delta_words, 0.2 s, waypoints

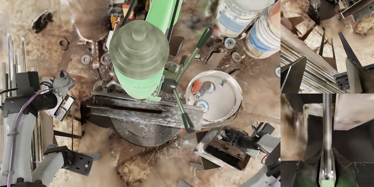R 448 1124 74, -15 98 11, -54 2 -84, 15. L -314 832 177, 26 91 32, 78 0 -63, 75. Camera 965, 0 96 26, 100 0 0

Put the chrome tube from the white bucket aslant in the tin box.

R right 6 down 2 away 9 tipaway 1 ccw 1 tipright 2 close 15 L right 0 tipaway 0 open 1
